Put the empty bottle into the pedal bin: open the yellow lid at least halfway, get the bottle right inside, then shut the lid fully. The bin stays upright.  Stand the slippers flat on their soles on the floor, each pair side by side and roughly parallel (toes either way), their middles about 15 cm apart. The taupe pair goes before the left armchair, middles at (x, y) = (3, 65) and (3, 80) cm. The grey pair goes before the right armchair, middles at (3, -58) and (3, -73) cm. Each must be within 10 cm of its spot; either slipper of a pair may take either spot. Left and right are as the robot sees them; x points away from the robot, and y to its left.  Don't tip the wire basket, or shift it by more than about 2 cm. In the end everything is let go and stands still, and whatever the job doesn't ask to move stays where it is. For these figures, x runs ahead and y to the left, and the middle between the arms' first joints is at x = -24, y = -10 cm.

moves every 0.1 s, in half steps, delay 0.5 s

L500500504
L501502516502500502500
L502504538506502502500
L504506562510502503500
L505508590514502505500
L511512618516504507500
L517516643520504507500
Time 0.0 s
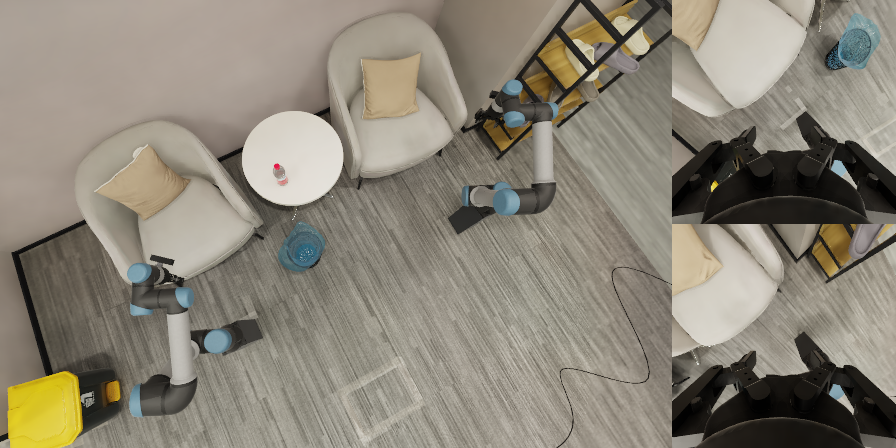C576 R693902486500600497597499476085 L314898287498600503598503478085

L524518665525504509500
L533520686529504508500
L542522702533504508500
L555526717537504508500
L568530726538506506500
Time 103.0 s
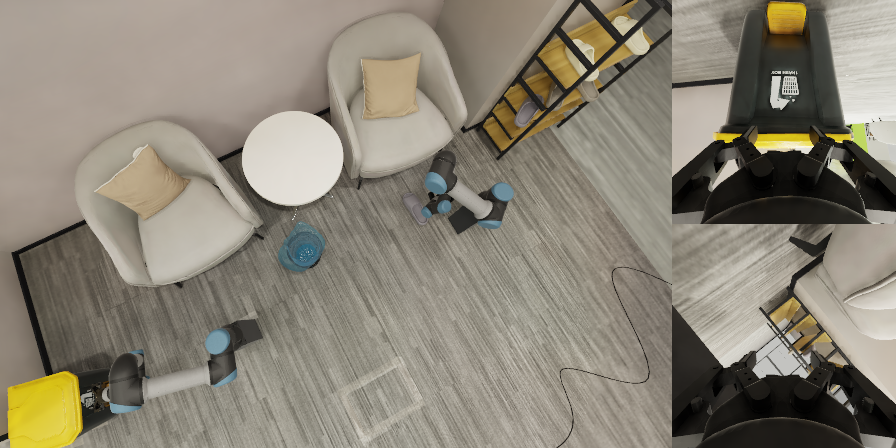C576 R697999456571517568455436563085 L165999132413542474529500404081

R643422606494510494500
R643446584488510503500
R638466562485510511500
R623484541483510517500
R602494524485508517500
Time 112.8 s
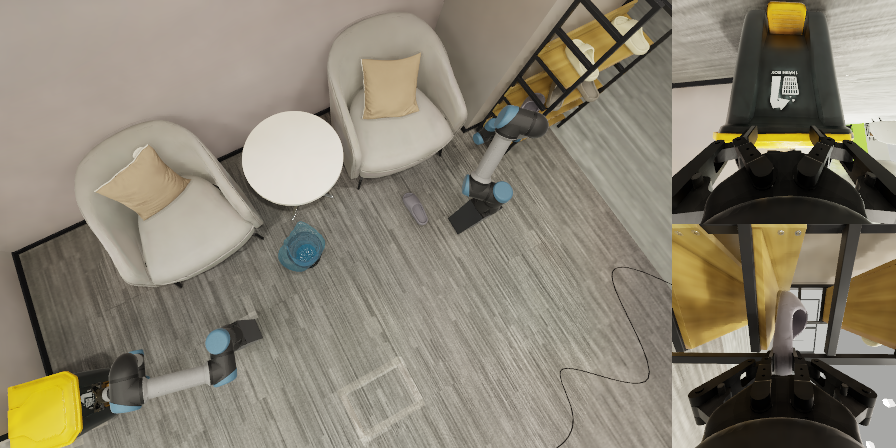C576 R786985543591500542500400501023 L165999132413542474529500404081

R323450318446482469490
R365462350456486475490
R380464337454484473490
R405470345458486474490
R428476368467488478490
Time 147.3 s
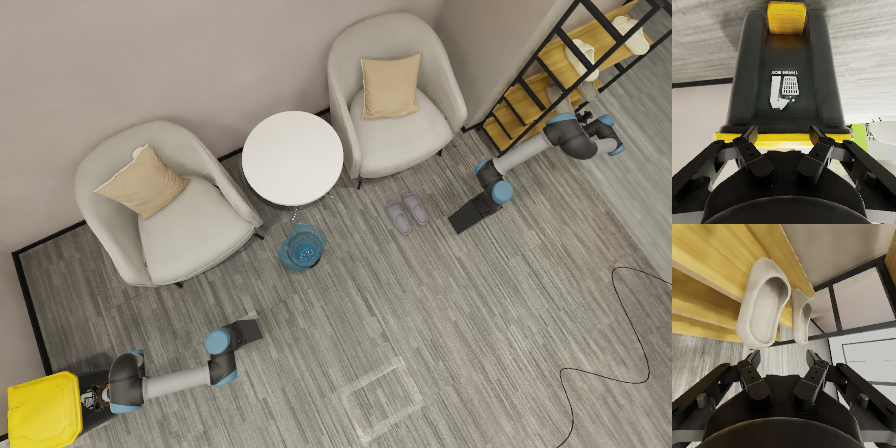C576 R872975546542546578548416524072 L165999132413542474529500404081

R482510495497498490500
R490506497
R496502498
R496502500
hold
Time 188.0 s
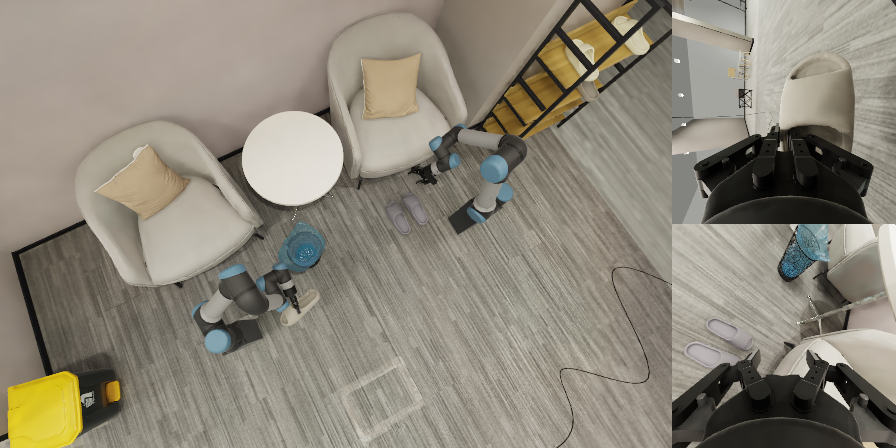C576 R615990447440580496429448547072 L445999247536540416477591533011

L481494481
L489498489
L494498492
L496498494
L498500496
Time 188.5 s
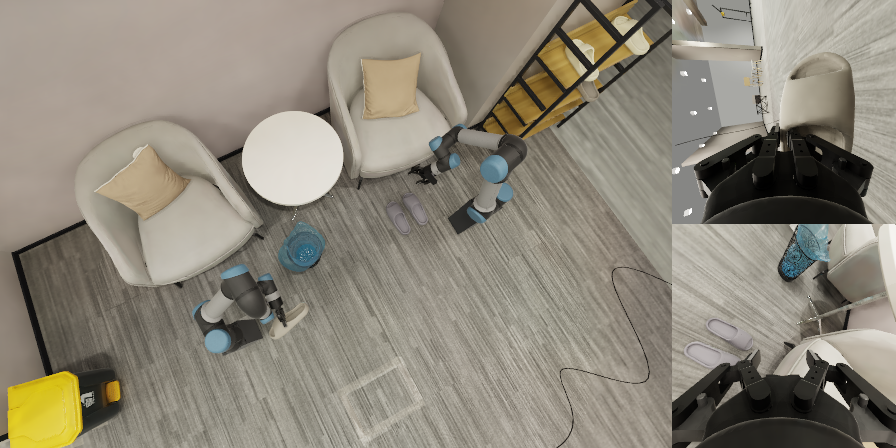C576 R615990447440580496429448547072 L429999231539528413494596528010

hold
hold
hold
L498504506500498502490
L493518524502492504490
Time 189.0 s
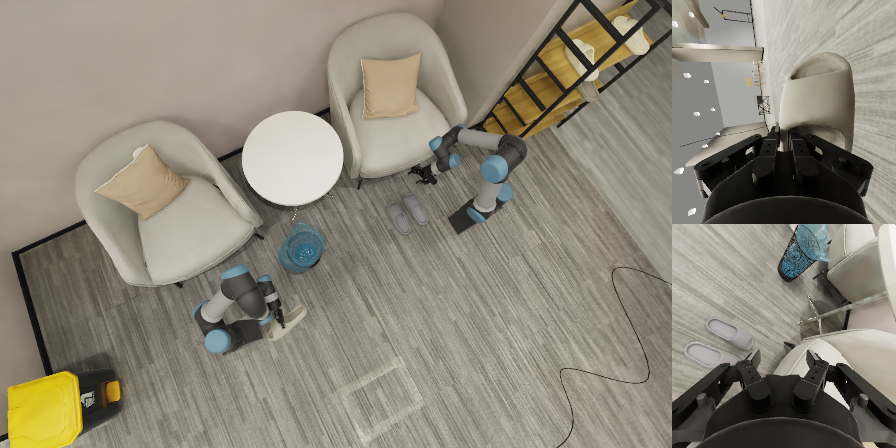C576 R615990447440580496429448547072 L427999229539527412496596528010

L483538551507484510490
L471564584509474515490
L453592617513464523490
L429618647516454531490
L400642668516444539490
L369664682517434545490
L388632643512448537490
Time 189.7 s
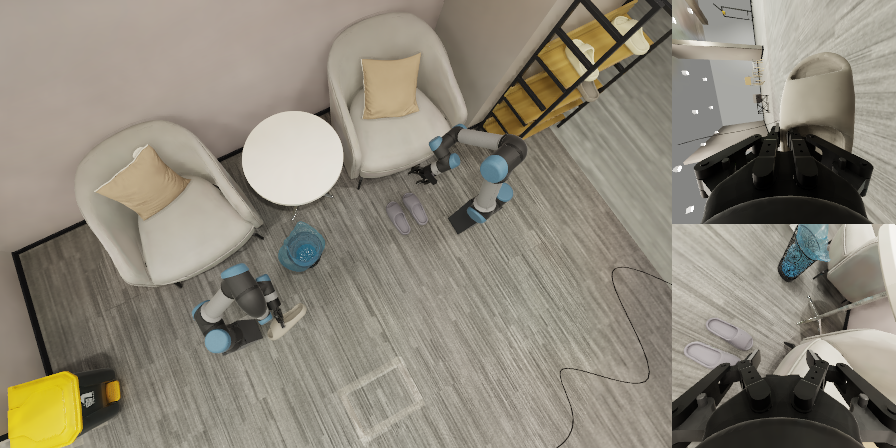C576 R615990447440580496429448547072 L426999231541528413493596528010

L360644641510442541490
L332656636509434546490
L360626605506446536490
L326642603504436542490
L297654590503430548490
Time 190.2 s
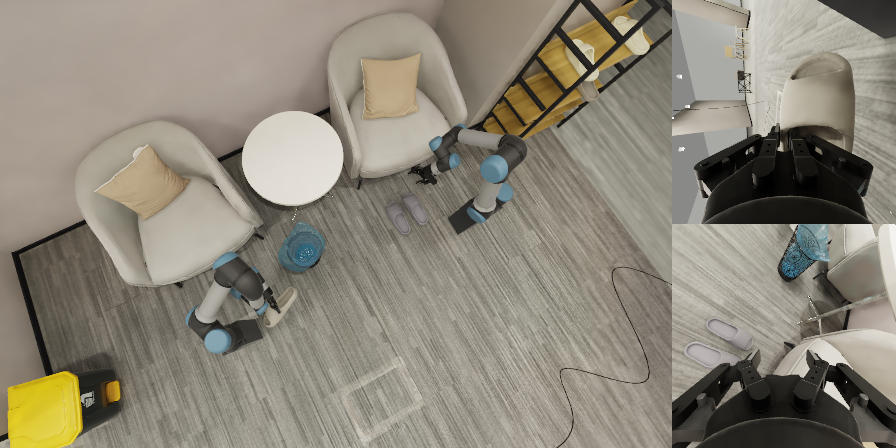C576 R615990447440580496429448547072 L415999253554543428470590531010

L332626566502442538490
L303640554499434544490
L284648533497428546490
L323618521496442536490
L306626502494436540490
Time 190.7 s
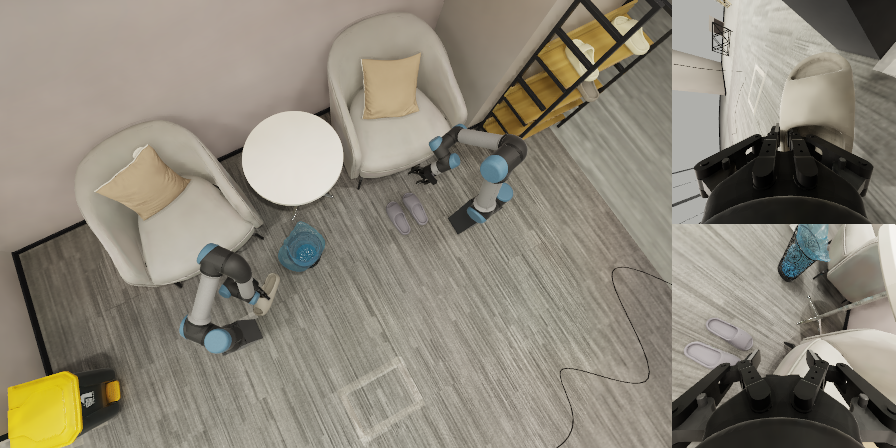C576 R615990447440580496429448547072 L393999272563558448444580521010

L301626482492432541490
L293630462491428543490
L300626446488428541490
L322614436488434537490
L354594437488446531490
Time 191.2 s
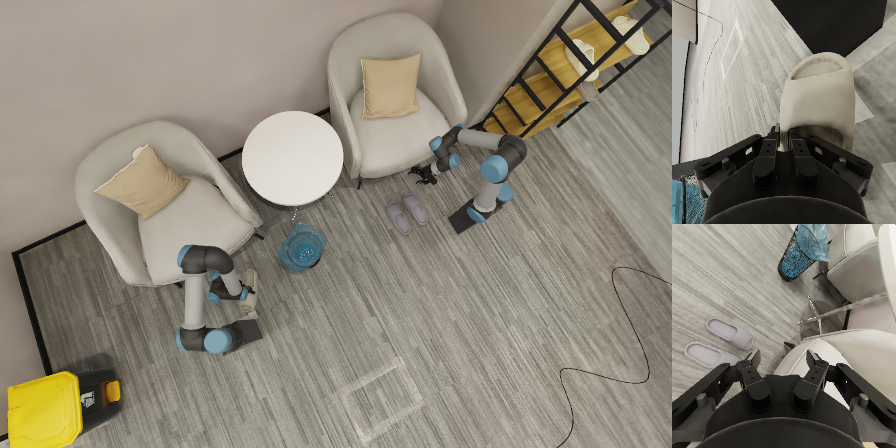C576 R615990447440580496429448547072 L364999279562572469424565498010

L395570448491460523490
L432546464495474514490
L461526478496484508490
L479514489498492504490
L488508497
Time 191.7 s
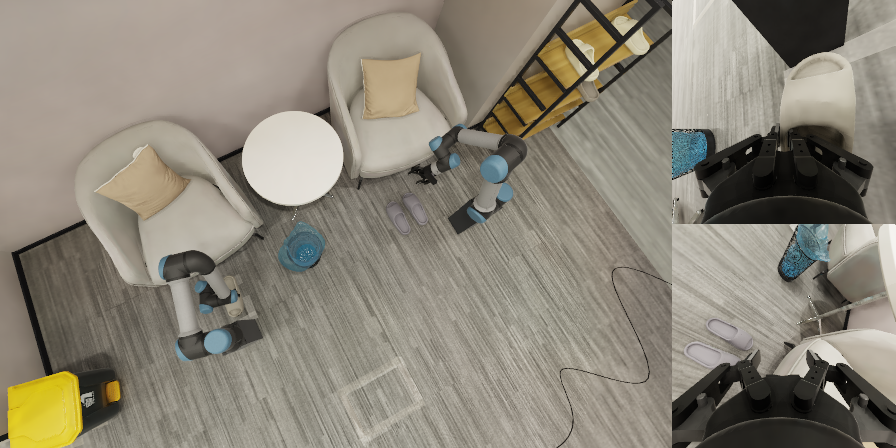C576 R615990447440580496429448547072 L335999274554583486419548467010

L494506498
L496504500
L496504500
hold
hold
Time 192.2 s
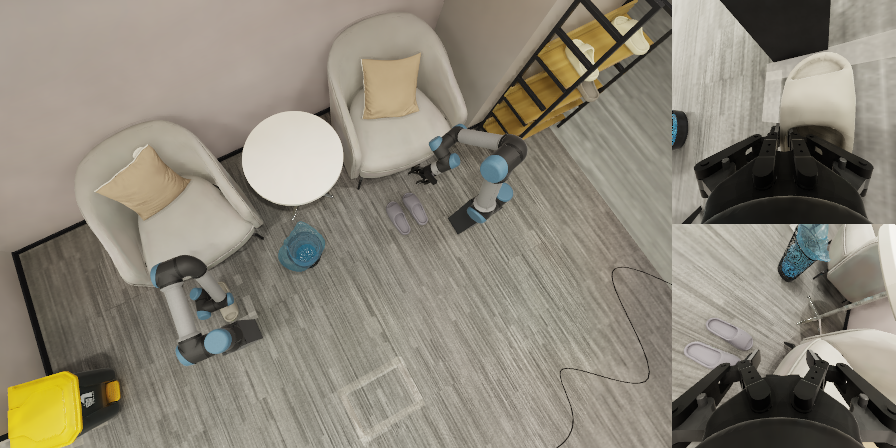C576 R615990447440580496429448547072 L325999269550586491421541455010

hold
hold
hold
L502510500
L502522500
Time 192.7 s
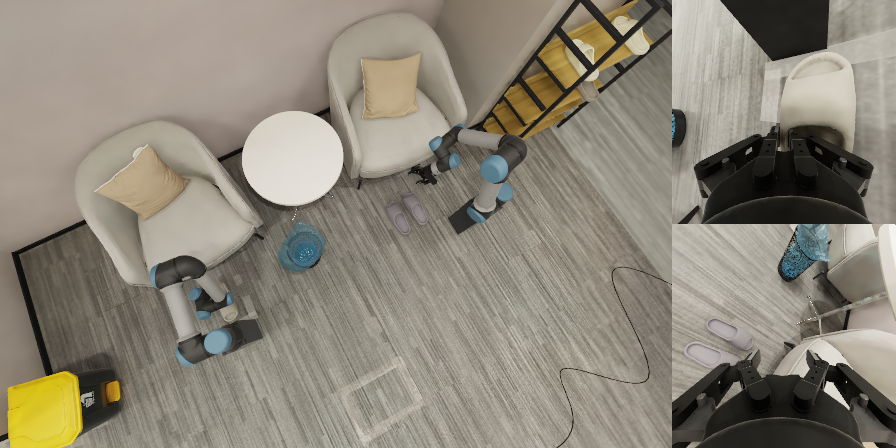C576 R615990447440580496429448547072 L324999269549587491421540454010

L502534500
L502532500
L500534500
L500536502
L500534502
L500534502
L500524502500500500522
L500516502500500500522
L500508502500500500522
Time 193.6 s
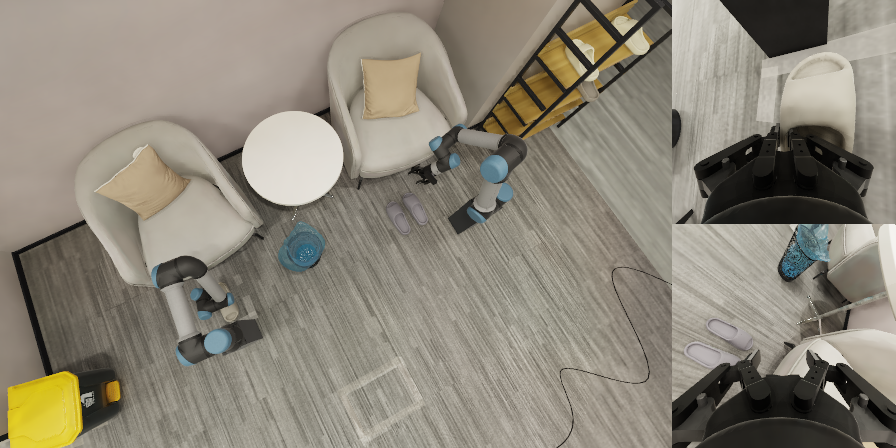C576 R615990447440580496429448547072 L324999269549587491421540454011

L502504500500500500522
L502502500500500500511
hold
hold
hold
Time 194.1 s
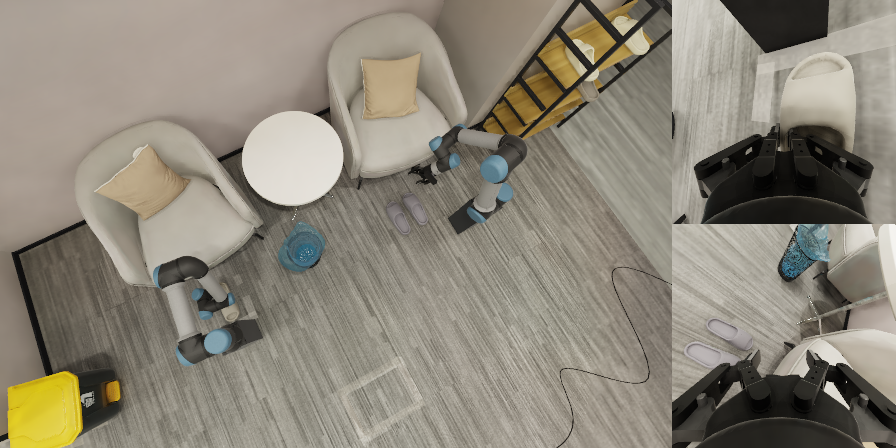C576 R615990447440580496429448547072 L324999269549587491421540454016

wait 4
L494488500
L488478503
L482468503
L480468503
L478464503
L478462503
L476460503
L478464503
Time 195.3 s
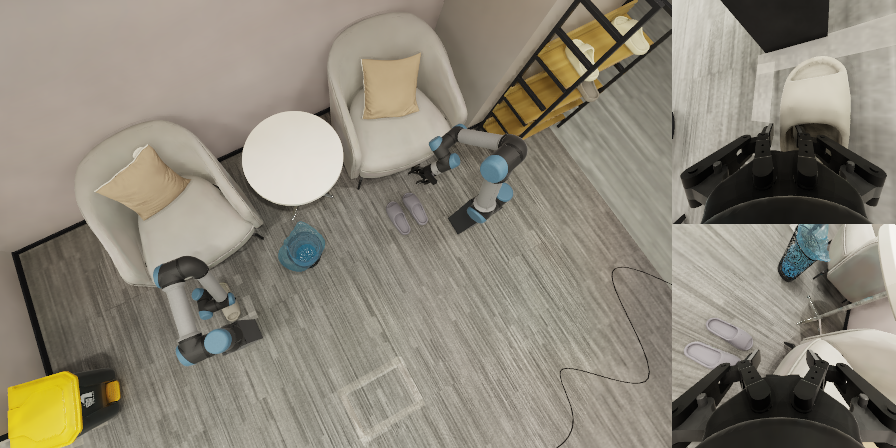C576 R615990447440580496429448547072 L324999269549586491421540454032

L478464503
L476462503
L476458503
L478464503
L484472503
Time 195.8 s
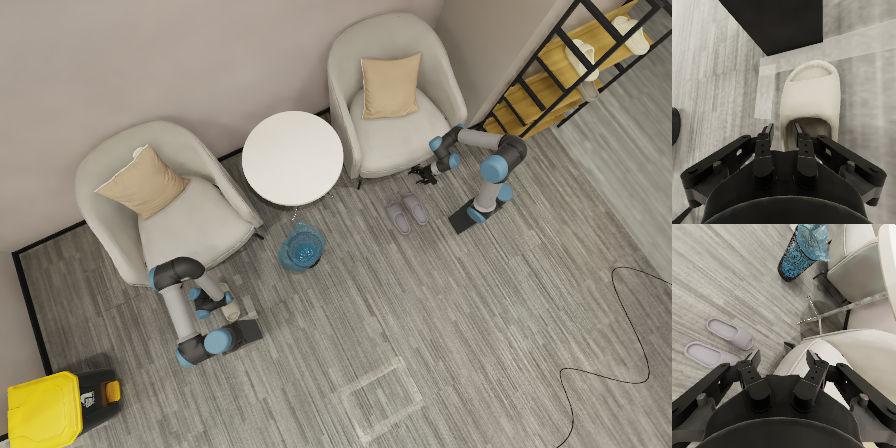C576 R615990447440580496429448547072 L321999269549586491421540454032

L488482503
L492490500
L496494500
L496496500
L498496500
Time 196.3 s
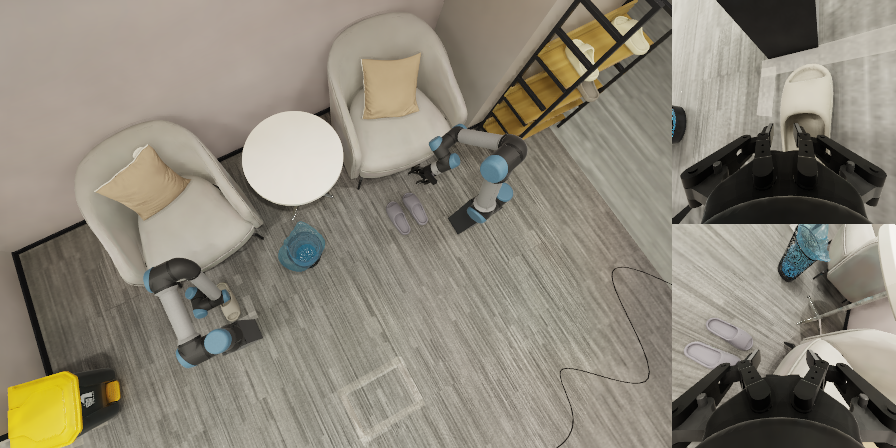C576 R615990447440580496429448547072 L318999270549586491421540454032

L498496500
hold
hold
hold
hold
hold
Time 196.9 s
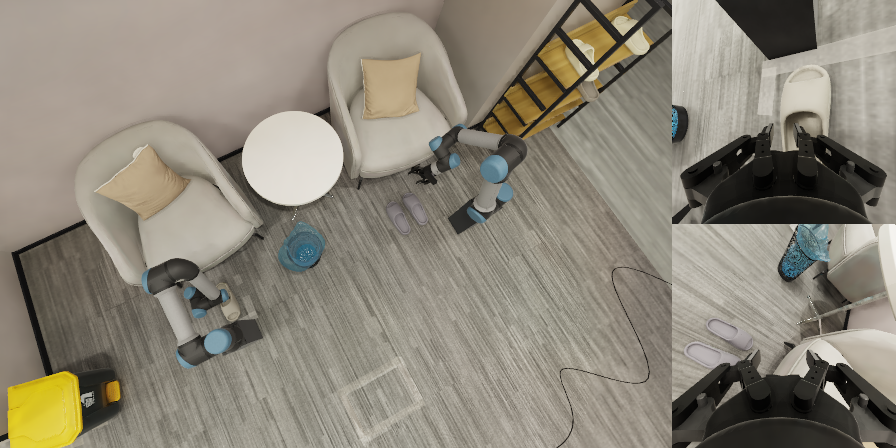C576 R615990447440580496429448547072 L317999270549586491421540454032

R502500506500502500500
R509500521498506500500
R523502547498514498500
R541502578496524498500
R561504611492534496500
R582504639490544497500
R608504664488552495500
R633504682486560495500
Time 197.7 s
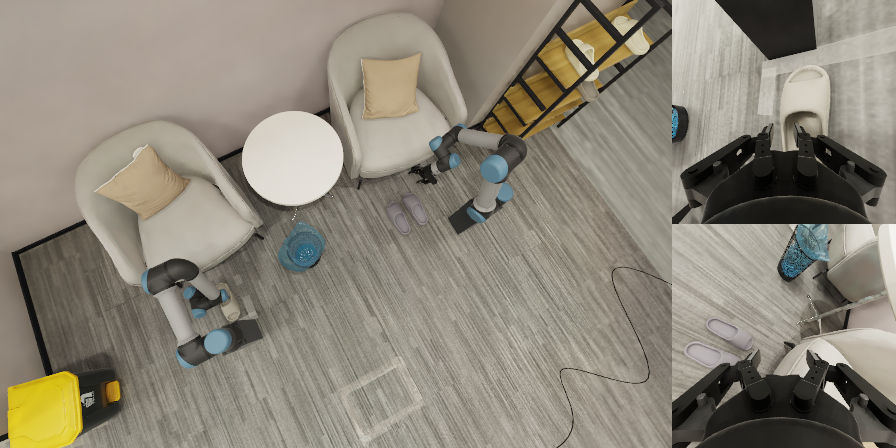C576 R615990448440580496429448548072 L317999270549587491421540454032

R662504693484568495500
R688504697480574497500
R653504649484560499500
R673504644484564499500
R694504637482568501500
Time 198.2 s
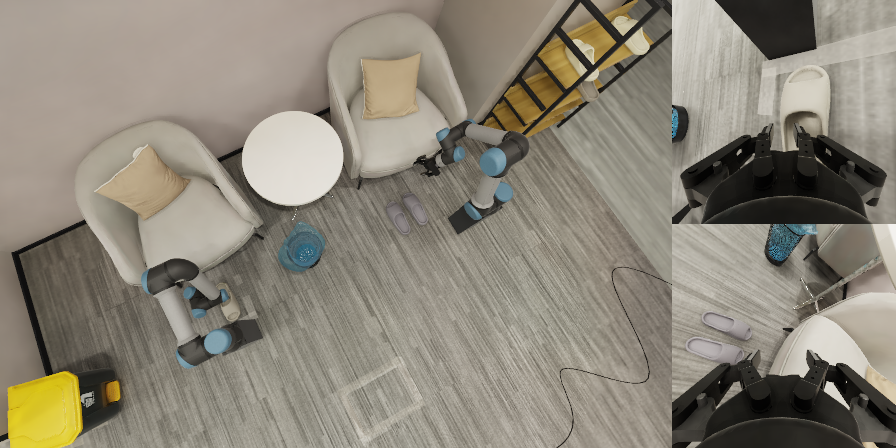C576 R625990465441581504438452562072 L317999270549587491421540454032

R731504639480578503500
R689502607484562503500
R710502598482568505500
R727500585482572505500
R759500575481580509500
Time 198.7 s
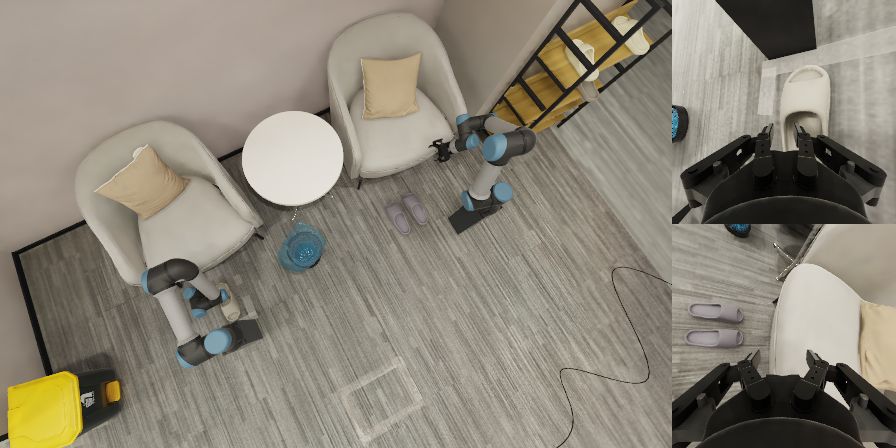C576 R649991492446583517463459583072 L317999270549587491421540454032

R710500554484564507500
R721500539485568509500
R728498522485570511500
R745498507483578513500
R756496491485582515500
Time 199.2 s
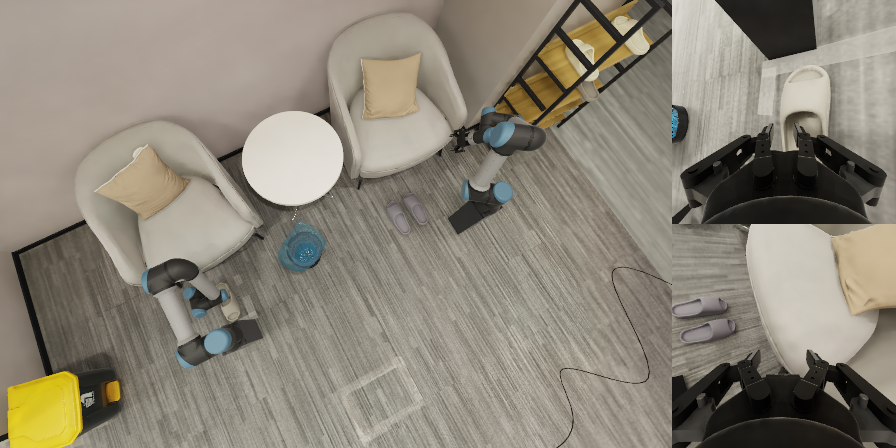C576 R681991509453584528496466594072 L317999270549587491421540454032

R751494473485582517500
R738494458487578517500
R717494447489572517500
R693494440491566517500
R665494438495558514500
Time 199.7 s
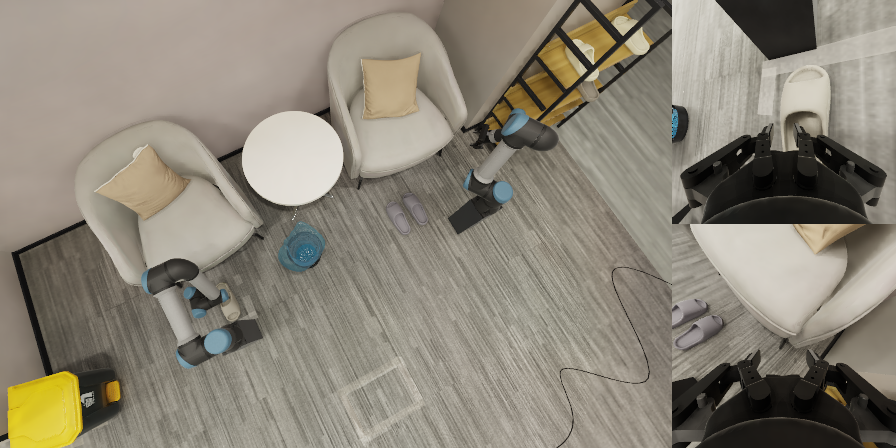C576 R716991516462585537533475591072 L317999270549587491421540454032

R635496442495550512500
R605496450497540510500
R574498462498528508500
R547498475498518506500
R525500486500510504500
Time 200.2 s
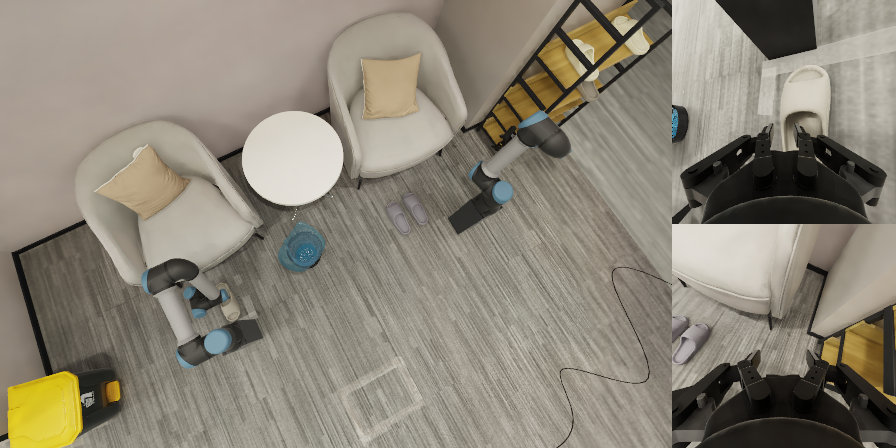C576 R751990510471585545568485572072 L317999270549587491421540454032

R512500493
R506500498
hold
hold
hold
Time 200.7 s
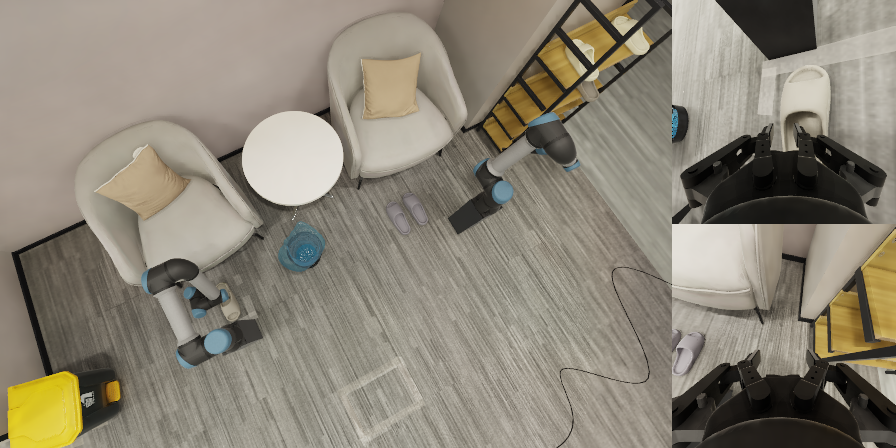C576 R767989503477584549581489558072 L317999270549587491421540454032

R508500504
R531504514502500494500
R568506530505498488500
R613510551509498479500
R659514575512498469500
R704516596516496461500
R741516616519496455500
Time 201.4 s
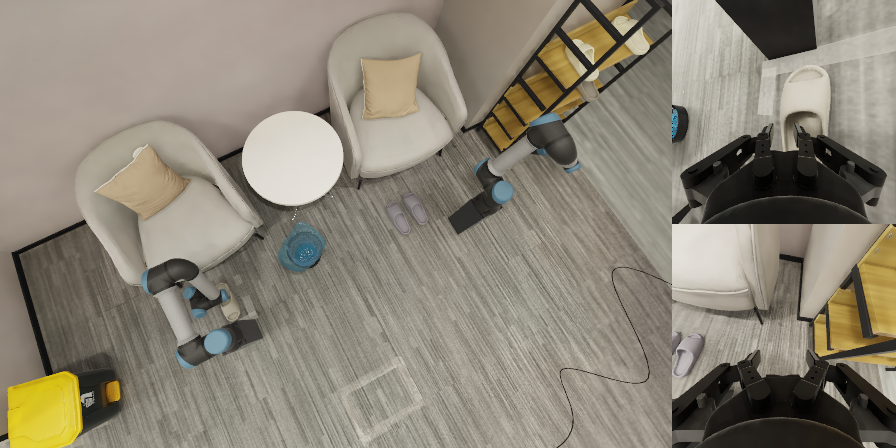C576 R768989503477584549582490557072 L317999270549587491421540454032

R696512594516496463500
R717512607520496459500
R738510620521496453500
R692508599518496461500
R719506615519496455500
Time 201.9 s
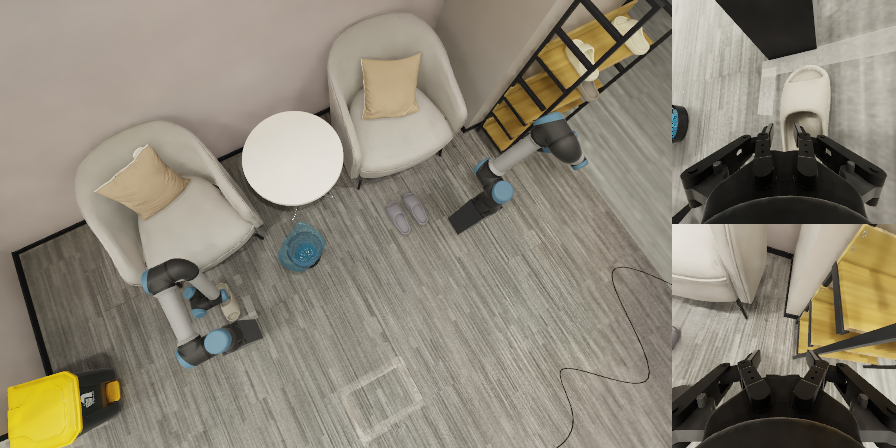C576 R786991511486584553580478556072 L317999270549587491421540454032

R740502628523496451500
R693500605518496459500
R715496619521496455500
R726492629523494451500
R680492603518496459500
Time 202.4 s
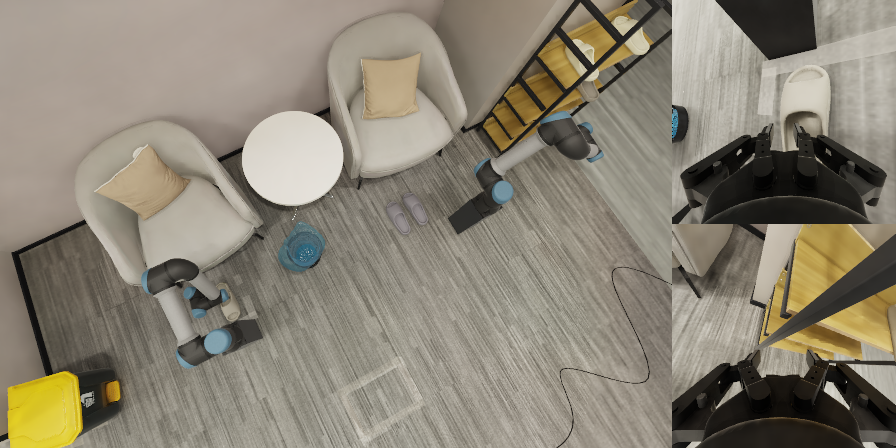C576 R819993527502579561572456554072 L317999270549587491421540454032

R693488615521496455500
R695484619521496451500
R704480626525494446500
R702474626525494446500
R685472619525494448500
